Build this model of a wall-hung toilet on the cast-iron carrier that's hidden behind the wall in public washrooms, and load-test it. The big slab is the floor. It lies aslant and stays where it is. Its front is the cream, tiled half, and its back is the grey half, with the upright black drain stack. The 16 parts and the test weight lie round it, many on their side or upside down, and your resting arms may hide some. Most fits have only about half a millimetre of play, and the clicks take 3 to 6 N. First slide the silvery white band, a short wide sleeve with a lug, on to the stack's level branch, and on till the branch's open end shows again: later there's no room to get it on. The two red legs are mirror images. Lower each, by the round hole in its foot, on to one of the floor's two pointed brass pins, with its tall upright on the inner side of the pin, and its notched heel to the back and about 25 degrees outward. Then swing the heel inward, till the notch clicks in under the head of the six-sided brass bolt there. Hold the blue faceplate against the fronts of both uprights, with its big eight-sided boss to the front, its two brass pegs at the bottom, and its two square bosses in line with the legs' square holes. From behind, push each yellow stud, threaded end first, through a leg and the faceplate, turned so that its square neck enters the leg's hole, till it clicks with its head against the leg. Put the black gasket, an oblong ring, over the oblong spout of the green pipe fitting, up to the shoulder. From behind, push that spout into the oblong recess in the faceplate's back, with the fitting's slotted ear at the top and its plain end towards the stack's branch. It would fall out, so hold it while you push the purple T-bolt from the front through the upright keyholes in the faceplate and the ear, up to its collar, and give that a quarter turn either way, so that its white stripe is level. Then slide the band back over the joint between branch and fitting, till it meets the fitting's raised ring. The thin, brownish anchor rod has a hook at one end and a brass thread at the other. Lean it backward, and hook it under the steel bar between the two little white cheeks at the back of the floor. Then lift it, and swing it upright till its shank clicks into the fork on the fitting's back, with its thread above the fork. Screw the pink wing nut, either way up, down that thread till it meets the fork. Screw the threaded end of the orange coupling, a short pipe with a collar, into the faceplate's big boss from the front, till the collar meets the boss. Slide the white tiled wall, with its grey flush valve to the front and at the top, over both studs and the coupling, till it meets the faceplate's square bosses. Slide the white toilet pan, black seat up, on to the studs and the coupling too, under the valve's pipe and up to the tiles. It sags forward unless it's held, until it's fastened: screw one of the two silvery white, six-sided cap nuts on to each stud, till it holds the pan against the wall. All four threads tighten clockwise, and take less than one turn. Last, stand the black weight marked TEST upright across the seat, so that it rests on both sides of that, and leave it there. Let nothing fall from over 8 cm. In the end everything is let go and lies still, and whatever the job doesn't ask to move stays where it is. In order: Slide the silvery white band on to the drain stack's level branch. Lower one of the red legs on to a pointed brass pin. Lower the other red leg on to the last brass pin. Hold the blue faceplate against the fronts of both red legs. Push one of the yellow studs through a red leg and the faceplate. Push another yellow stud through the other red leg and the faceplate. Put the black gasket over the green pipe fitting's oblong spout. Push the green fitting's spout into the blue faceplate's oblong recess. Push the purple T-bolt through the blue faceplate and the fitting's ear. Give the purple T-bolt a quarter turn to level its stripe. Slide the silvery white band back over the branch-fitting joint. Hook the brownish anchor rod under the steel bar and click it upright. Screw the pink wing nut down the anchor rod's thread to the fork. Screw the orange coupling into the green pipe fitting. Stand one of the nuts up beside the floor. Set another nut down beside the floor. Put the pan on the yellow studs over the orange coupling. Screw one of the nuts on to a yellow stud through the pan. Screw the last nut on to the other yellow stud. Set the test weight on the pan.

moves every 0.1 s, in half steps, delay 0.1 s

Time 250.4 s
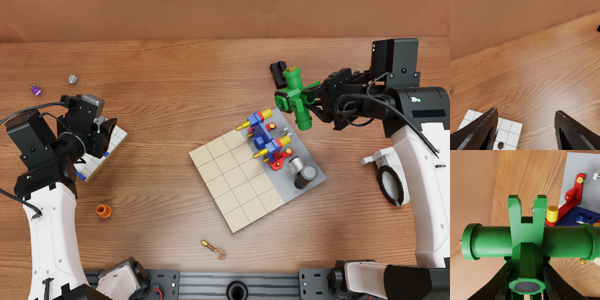C569 R540651337444569545532569435026 L425668335526554580592510462049

R528564527488504479490 L451546518491480491500
R524570524485502481490 L438542524494478492500
R526580528480502480490 L425550528491474491500
R522558521485502482490 L443544519490478493500
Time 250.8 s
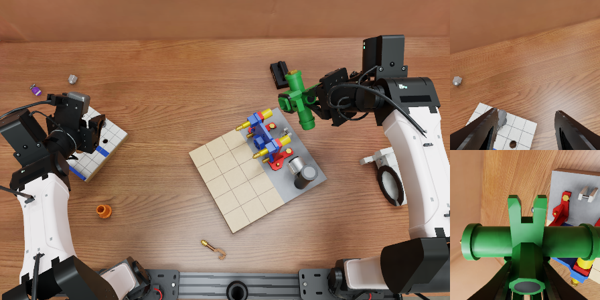C569 R544662342450577541535561429026 L416673338521554581595506471049

R516542517485500482490 L441532525494478496500
R511528515487498482490 L431524531497476497500
R508530518484496479490 L415532536496470495500
R505524515490496483490 L438532524494476496500
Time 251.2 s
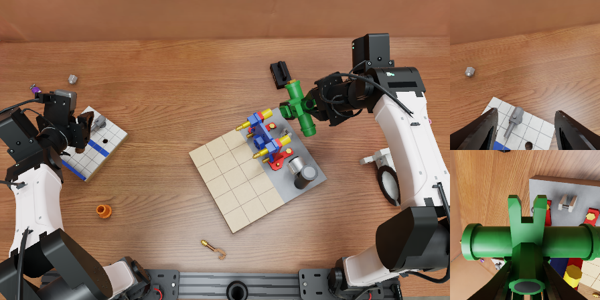C569 R546670343454583532537550422026 L408677342516555582598504478049

R504522514488496483490 L438534524493474494500
R498522510484496483490 L430530530496472495500
R497526512481494482490 L415536536496468495500
R496522511486494484490 L436534523495474494500
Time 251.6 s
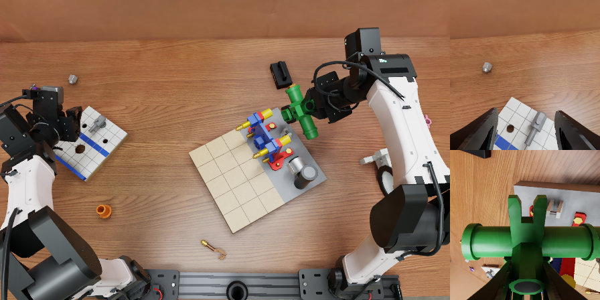C569 R547675344460589520540537416026 L397681347507555583600502490049

R497522508486494484490 L436536523495474494500
R496520506484494483490 L428534530496470495500
R494524505479494483490 L415540536496466495500
R494522507484494485490 L436538523495472494500
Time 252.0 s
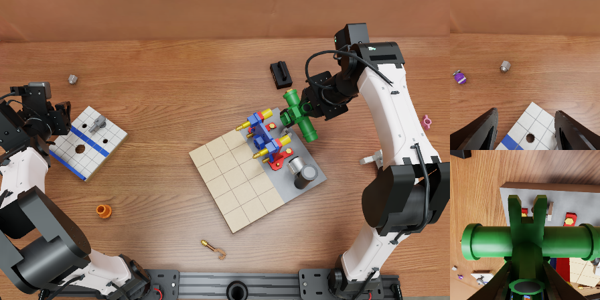C569 R546679344464593509542525413026 L387685352499555584600499501049

R493524503484494485490 L435540521495470494500
R491524500482494484490 L429538528495468494500
R488530497477494482490 L417544535495464494500
R490526498484496483490 L436540523495470494500
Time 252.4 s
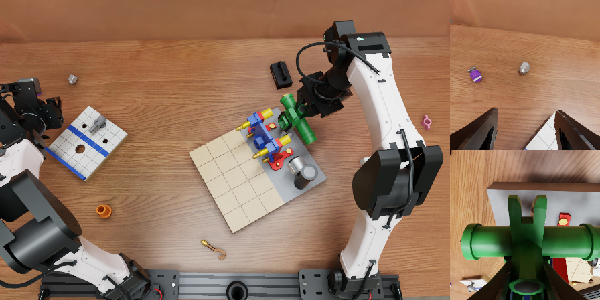C569 R545683344467594498545514412026 L378690357491555583599496513049

R484526494490496483490 L438544524495466494500
R479520488494496483490 L435546532498462495500
R476520485494496483490 L432548535498462495500
R474524477494498483490 L440558532494460492500
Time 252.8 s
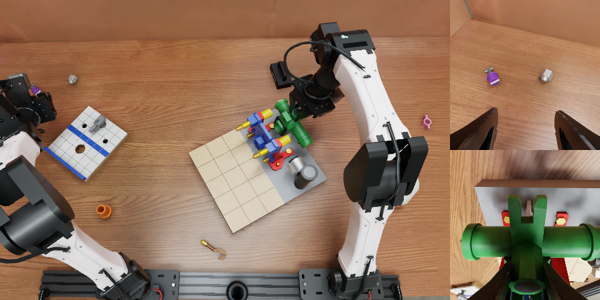C569 R542686343472596492548507412026 L368694362481555581596494527049

R478528475495500485490 L446554527494460492500
R483526472495502485490 L450546525495462494500
R488512474499502487490 L463540521496468495500
R495500480501500488490 L476536520496472495500
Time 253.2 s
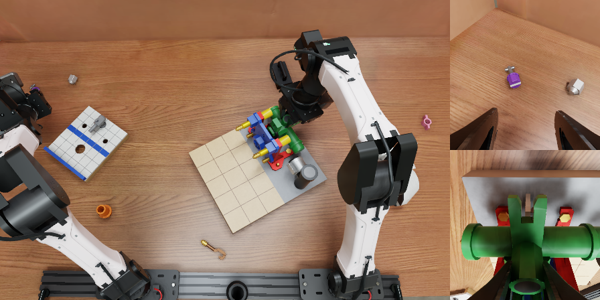C569 R537691341475596489548503413026 L359700365470558576590491542049

R502490484502500490490 L484536518496474495500
R503482488505500491490 L488536517497478497500
R503482488505500491490 L491538513497480497500
R503484488505498491490 L492536510497480497500
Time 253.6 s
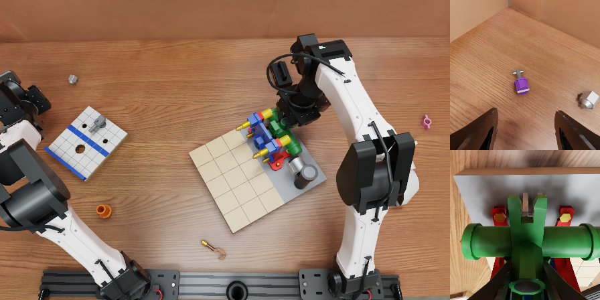C569 R537693340475596488548502412026 L357703368464558573586489551049

R503486488503498492490 L491532513497480497500
R503488492503498492490 L491530515497482497500
R504492494 L494528511497484499500
R503498497 L500528504495488498500
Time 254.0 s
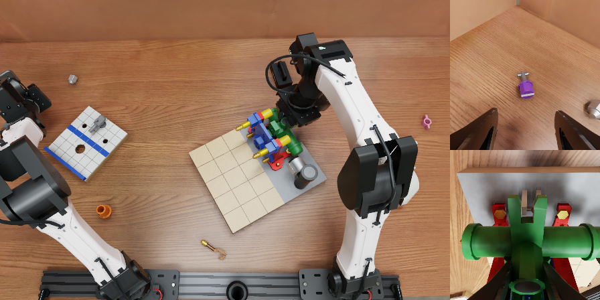C569 R536691339477597490548503412026 L355705369460558571582488556049

L503528503495492498500
L504524505496494500500
L504524505496494500500
L506526504496494500500
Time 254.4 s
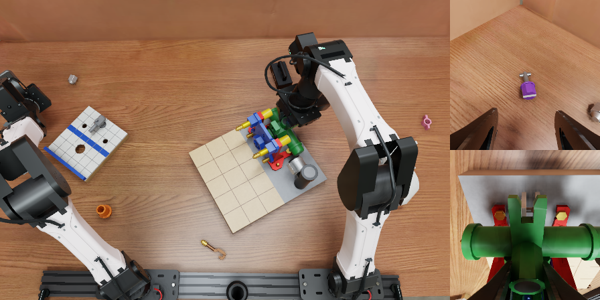C569 R537690339479597491548502412026 L354705369459559570581487558049

L505520502496496500500
L503512501
hold
hold
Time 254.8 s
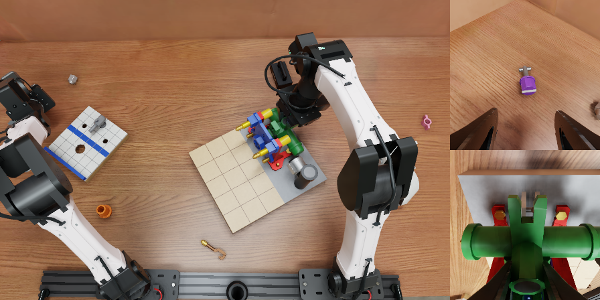C569 R537690339479597491548502412026 L355708369458560568579488560049

hold
hold
hold
R496502495
R493504490497500499490
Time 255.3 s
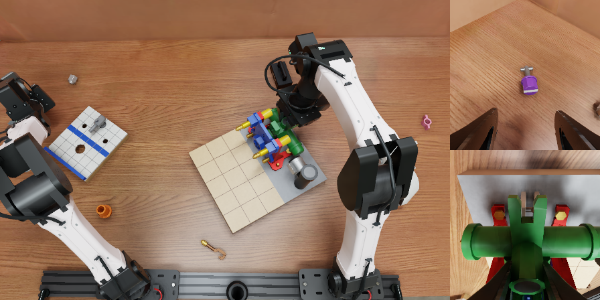C569 R537691339479597491548502412026 L355708369457560567579489560049

R489502490
R488498492
R491496495
R497496499
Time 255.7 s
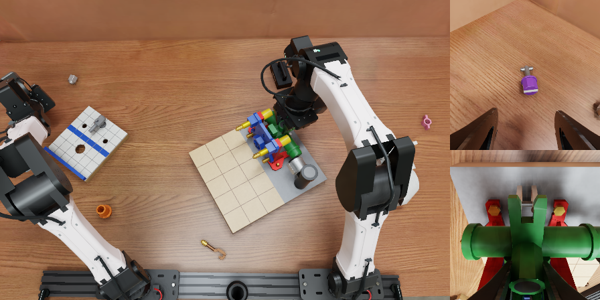C569 R535691337480597489549500413026 L355708369457560567579489560049

R499496503
R501496502
hold
R501496502
hold
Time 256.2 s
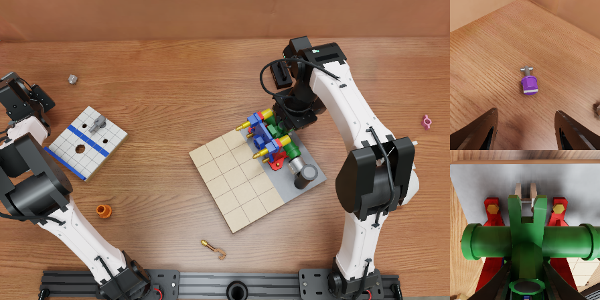C569 R535691337480597489549500413026 L355708369457560568579489560049

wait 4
R498502501
R494502501
R490502498
R489502496
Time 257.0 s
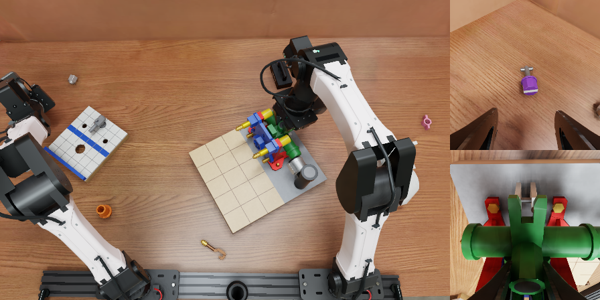C569 R535691337480597489548500412026 L355708369457560568579489560049

R489502496
R490502498
R493500499
R495500498
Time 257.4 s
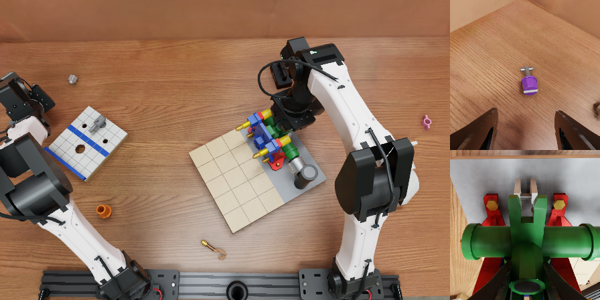C569 R533691336480597489548500412026 L355708369457560568579489560049

R496500500
R496500500
R496500500
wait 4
L498512510503492507500
L496526521507484515500
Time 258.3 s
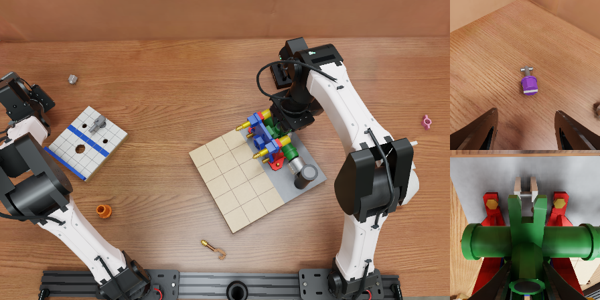C569 R533691336480597489548500412026 L355708370457559568579489560049

L500546524506478519500
L498562516504474518500
L486560508499474513500
L477552502498476510500
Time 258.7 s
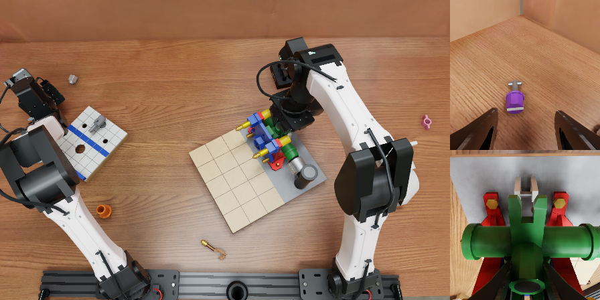C569 R533691336480597489548500412026 L356713377447548569576492564049

L472528502499482507500
L470508502501486506500
L473500503500490504500
L475504503499494503500
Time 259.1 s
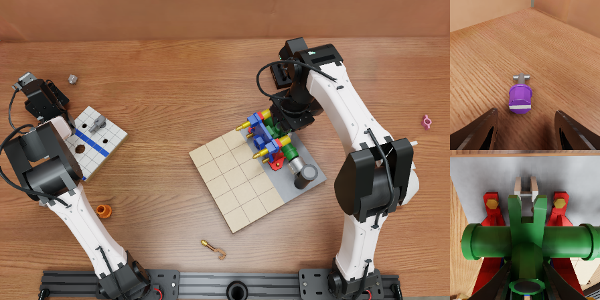C569 R533691336480597489548500412026 L353718378441547565572495569049

L478512499
L480516494497496499500
L482516495
L481516497
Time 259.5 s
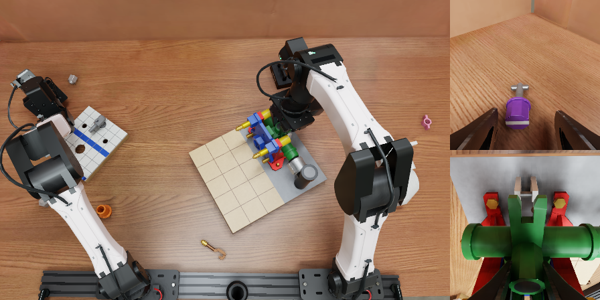C569 R533691336480597489548500412026 L351718381440545566572495570049

L482514499
L487512495496496500493
L489510490496496500493
L489508490
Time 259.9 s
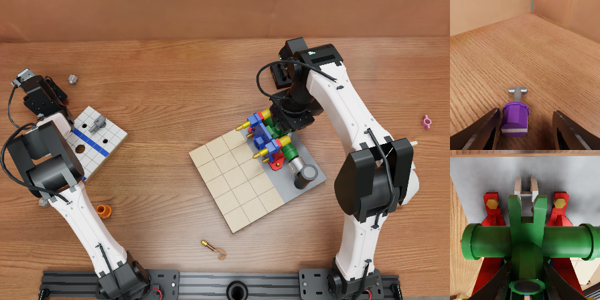C569 R533691336480597489548500412026 L351719382439545566572495570044

L489508490
L488508488
L491508489
L491506491497498499488
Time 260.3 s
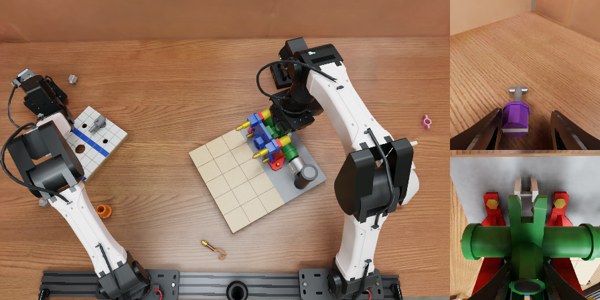C569 R533691336480597489548500412026 L350719382439546565571495570043

L491504491497498499488
L492502493500498500494
L496502495
hold
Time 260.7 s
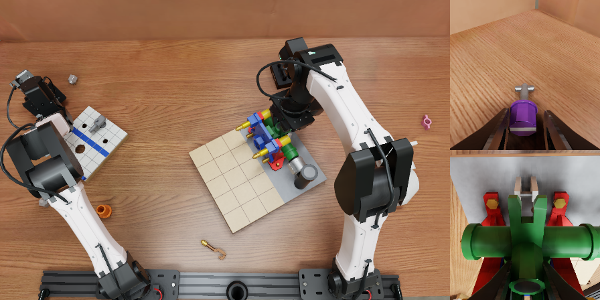C569 R533691336480597489548500412026 L349720381439546564570495571031

hold
L502502499500500500486
L502502499499500498486
L502504499499500498494
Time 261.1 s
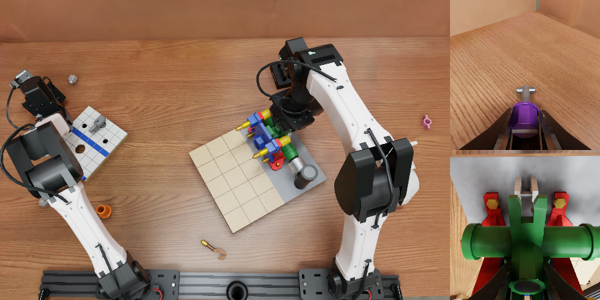C569 R533691336480597489548500412026 L349720381438546564570495571021

hold
L502504499
hold
L502502499499500498481
L502502499500500500481
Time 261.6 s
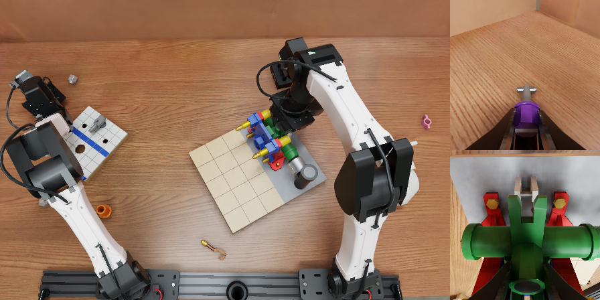C569 R533691336480597489548500412026 L349720381438546564570495571019

L502502499500500500482
L502502499500500500482
L502502499499500498482
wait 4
L504482498498504496490
L505462498499508494490
L513440494499516483490
L519426494502524475490
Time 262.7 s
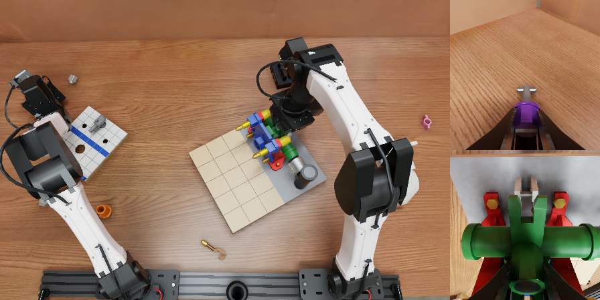C569 R533691336480597489548500412026 L350719380440550563570495571019

L538410487508530468490
L555398486513534466490
L572390485518534468490
L580386488520534471490
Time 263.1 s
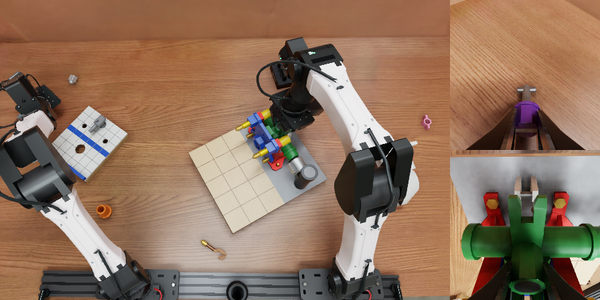C569 R533691336480597489548500412026 L355716374458564564576485564019

L576402488517530475490
L575416481515528476490
L576424474515526476490
L583424469515526476490
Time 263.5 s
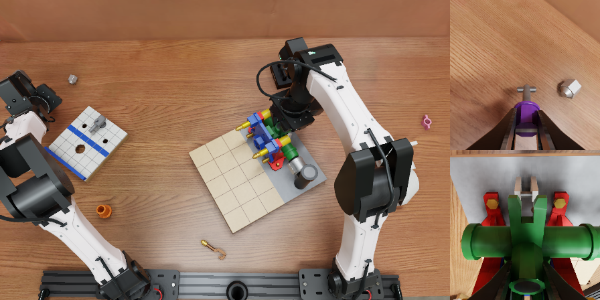C569 R533691336480597489548500412026 L366708370477568570579471554019

L561428484515520484490
L563428485516520486490
L572434479513520485490
L585438470511522482490
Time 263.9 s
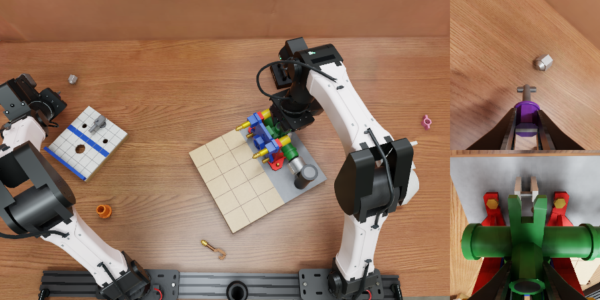C569 R533691336480597489548500412026 L376705364491569571579462547019

L573436482513520485490
L575436481515520484490
L581440476514522483490
L593442469513524481490
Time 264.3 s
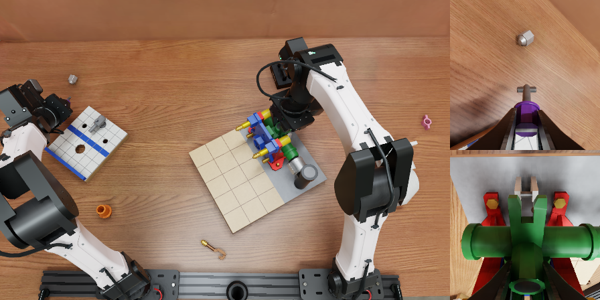C569 R533691336480597489548500412026 L385702358502570572578454543019

L575444481513520485490
L579444482513520485490
L588448476512522483490
L600450468511522482490
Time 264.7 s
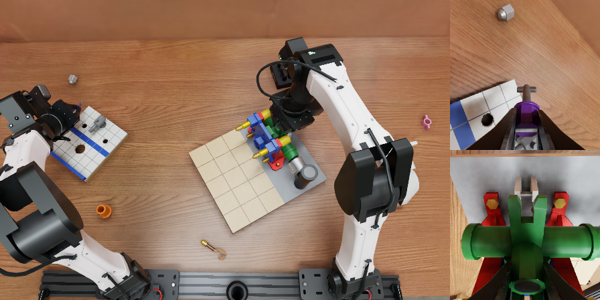C569 R533691336480597489548500412026 L395699353513569571576447538019

L579450480514520487490
L580450479513520485490
L586454472512520483490
L601456465511522480490
